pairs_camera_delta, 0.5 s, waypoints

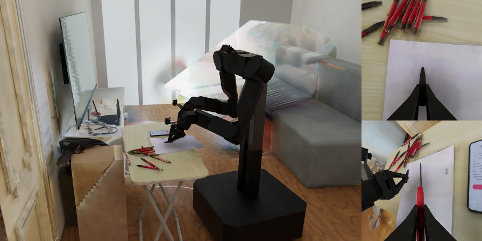R -10 5 2027, -50 71 -50, -34 36 87, 9. L -62 114 1896, -61 78 16, -30 -41 86, 9. Camera 803, 0 -94 -34

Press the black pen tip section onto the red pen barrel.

R: rotation rx=+0.0 ry=+0.0 rz=-0.1 grip=-9 | L: position x=-50 y=-63 z=+33 rotation rx=+26.9 ry=-3.9 rz=+16.0 grip=-9
